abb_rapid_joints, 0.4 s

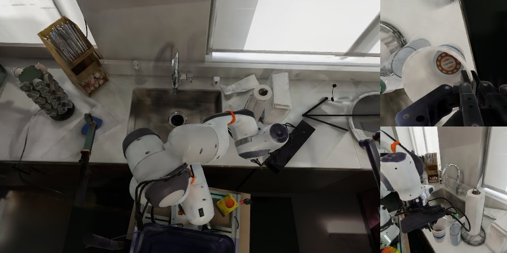R joints -64 -34 18 -165 26 135 -149, 249 -243 211, 16 1 -99, -98 14 -16, 8. Camera -188 -7 1278, 43 6 -90, 18 -98 2
MoveAbsJ [-63.7,-34.3,17.5,-165.2,25.6,135.4,-149.1], vmax, fine, tool0;
g_MoveTo 7.5;

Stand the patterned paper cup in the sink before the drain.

MoveAbsJ [-51.9,-39.3,18.0,-167.5,22.9,129.8,-151.7], vmax, fine, tool0;
g_MoveTo 8.6;
